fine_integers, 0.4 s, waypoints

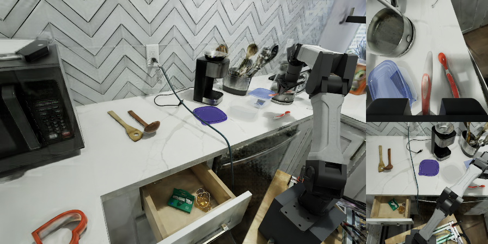R 417 -373 135, 21 -51 -83, -90 23 -37, 9. Camera -73 503 474, 72 -44 -53, -49 -87 5
41707,-37325,13493,16627,-23655,8540,877

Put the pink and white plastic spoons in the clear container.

44562,-34204,13880,21461,-20065,9140,0
